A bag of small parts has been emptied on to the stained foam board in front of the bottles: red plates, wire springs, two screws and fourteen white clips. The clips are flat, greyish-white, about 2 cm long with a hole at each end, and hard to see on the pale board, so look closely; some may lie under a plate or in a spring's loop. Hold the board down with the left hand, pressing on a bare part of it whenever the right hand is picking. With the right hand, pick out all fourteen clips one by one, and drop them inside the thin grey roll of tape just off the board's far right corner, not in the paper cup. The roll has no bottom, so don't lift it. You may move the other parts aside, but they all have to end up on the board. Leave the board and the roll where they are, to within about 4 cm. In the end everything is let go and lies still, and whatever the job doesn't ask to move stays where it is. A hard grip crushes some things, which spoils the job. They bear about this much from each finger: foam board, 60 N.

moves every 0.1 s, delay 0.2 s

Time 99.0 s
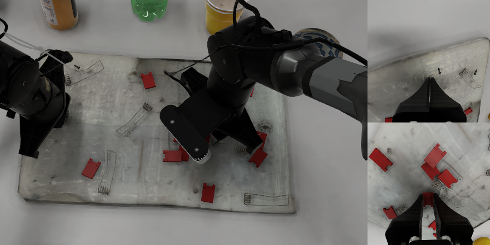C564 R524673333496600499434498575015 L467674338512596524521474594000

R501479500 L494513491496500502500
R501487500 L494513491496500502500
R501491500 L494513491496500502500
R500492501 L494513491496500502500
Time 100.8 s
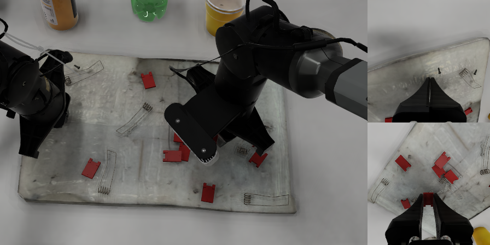C564 R526665326497600497435500576015 L467674338512596524521474594000

R499524493 L494515491496500502500
R499520499 L494515491496500502500
R499514500 L494515491496500502500
R500510500 L494515491496500502500
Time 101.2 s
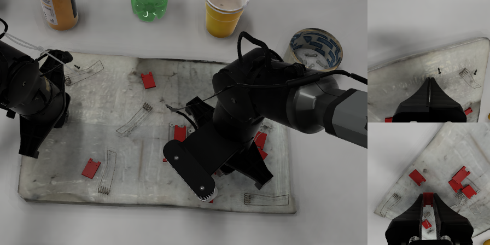C564 R526671319497600498435500576015 L467674338512596524521474594000

R500507499 L494515491496500502500
R501507499 L494515491496500502500
R501507499 L494515491496500502500
R501506499 L494514491496500502500
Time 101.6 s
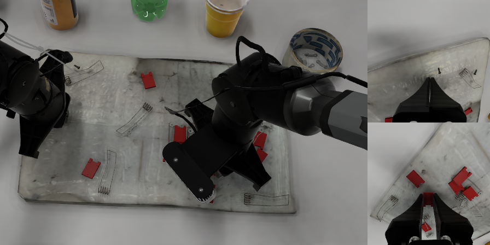C564 R525672320497600499435499576015 L467674338512596524521474594000

R500505499 L494514491496500502500
R500503499 L494515491496500502500
L494515491496500502500
L494514491496500502500
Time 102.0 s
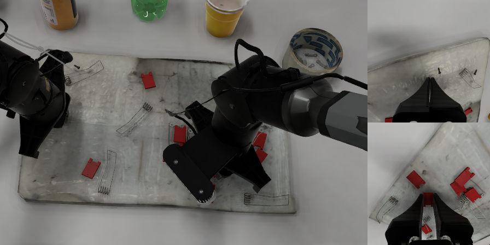C564 R526673319497600499435499576015 L467674338512596524521474594000

L494514491496500502500
L494515491496500502500
R500500500499500499514 L494514491496500502500
R500500500499500499507 L494514491496500502500
L494514491496500502500
R499498502 L494514491496500502500
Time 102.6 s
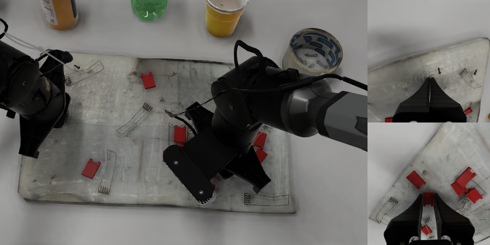C564 R526674319498600498435500576021 L467674338512596524521474594000

R499498501 L494514491496500502500
L494514491496500502500
L494514491496500502500
R501492500500501500500 L494514491496500502500
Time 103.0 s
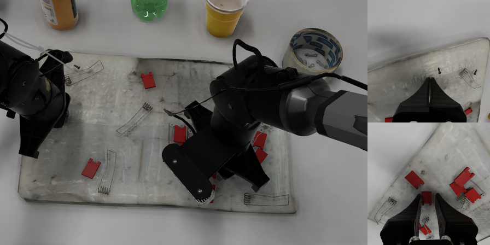C564 R525674320498600499435499576022 L467674338512596524521474594000

R500485500500503500500 L494514491496500502500
R502475504499516500493 L494514491496500502500
R504468509498528500493 L494514491496500502500
R510475518497539500500 L494514491496500502500
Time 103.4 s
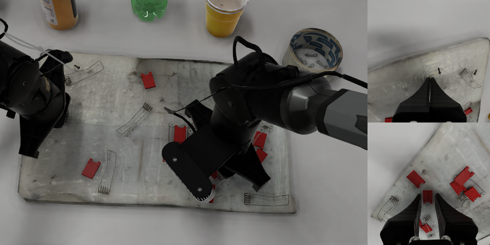C564 R526672320498600498437501578021 L467674338512596524521474594000

R516486526496545500500 L494514491496500502500
R518496530496543500500 L494514491496500502500
R516504528496538500500 L494514491496500502500
R509510517497525501500 L494514491496500502500
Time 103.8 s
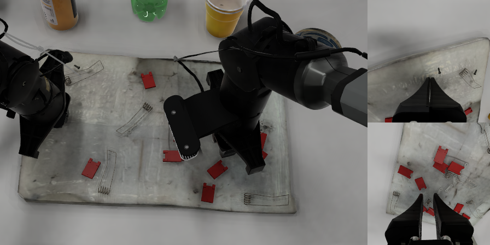C564 R528665326498600496471503596016 L467674338512596524521474594000

R502513508498514501500 L494514491496500502500
R499509503499506501500 L494514491496500502500
R498504503500503502500 L494514491496500502500
R498501503501502502500 L494514491496500502500
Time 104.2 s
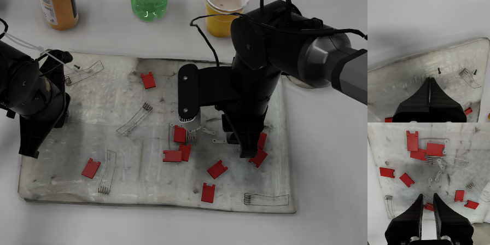C564 R531668330499600493497507600016 L467674338512596524521474594000

R498500503 L494514491496500502500
R498500503 L494514491496500502500
R499500503 L494514491496500502500
R499500502 L494514491496500502500
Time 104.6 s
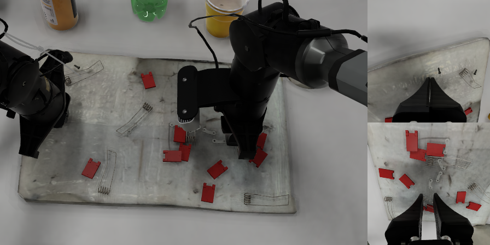C564 R531669330499600493498507600016 L467674338512596524521474594000

L494514491496500502500
L494514491496500502500
L494514491496500502500
L494514491496500502500
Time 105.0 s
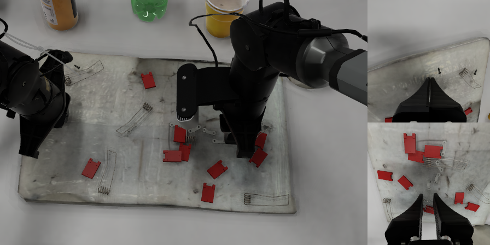C564 R531669331497600493499506600016 L467674338512596524521474594000

L494514491496500502500
R499505499499501500500 L494514491496500502500
R496510499 L494514491496500502500
R497514499 L494514491496500502500
R498515498 L494514491496500502500
R498514498 L494514491496500502500
R498513498 L494514491496500502500
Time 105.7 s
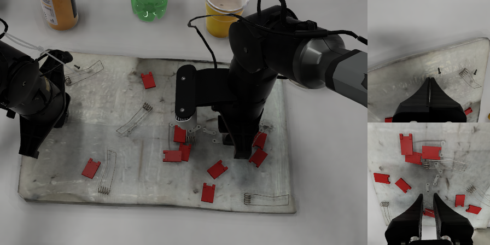C564 R530671331497600493500507600016 L467674338512596524521474594000

R498514498 L494514491496500502500
R499516498 L494514491496500502500
R499512498 L494514491496500502500
R499508498 L494514491496500502500
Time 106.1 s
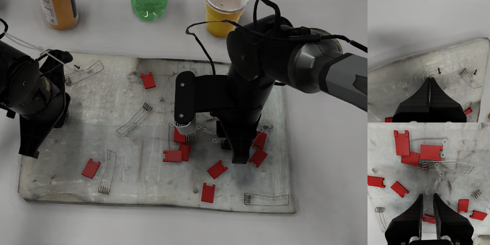C564 R530675331497600493501507600016 L467674338512596524521474594000

R499508498500499499484 L494514491496500502500
R499508498500499499484 L494514491496500502500
R499509498500499499495 L494515491496500502500
R499508498500499499495 L494515491496500502500
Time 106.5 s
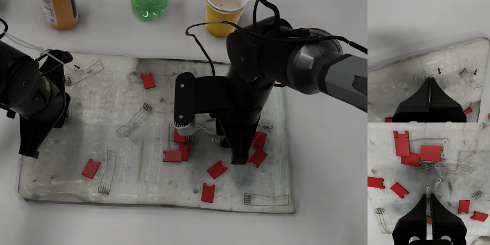C564 R530675331496600493501507600005 L467674338512596524521474594000

R499508498500499499495 L494515491496500502500
R499508498 L494515491496500502500
R499508498 L494515491496500502500
R499508498 L494515491496500502500
R499508498 L494515491496500502500
R499508498 L494514491496500502500
R500508498 L494514491496500502500
R499508498 L494515491496500502500
R499508498 L494515491496500502500
R500500498 L494514491496500502500
R500491499 L494514491496500502500
R506472505500502499495 L494515491496500502500
R512454511501505499495 L494514491496500502500
R531454530504514499495 L494514491496500502500
R549464546505521498495 L494514491496500502500
